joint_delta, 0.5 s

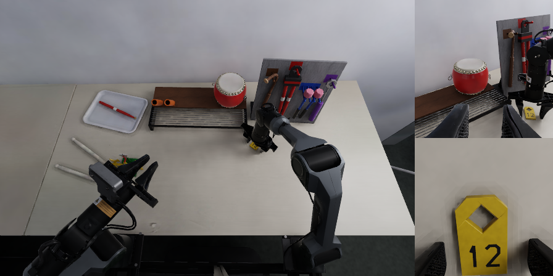R joints 18 127 -87 0 56 59, 396 -178 13, -2 0 -100, -65 -76 2, 61. L joints -39 28 -24 24 7 -24, 194 162 327, 81 -57 -11, -58 -81 -3, 22. Camera 0 0 850, 45 3 -89, 2 -100 -2

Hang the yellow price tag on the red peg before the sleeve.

R500500500500496500439 L500500500500500500499
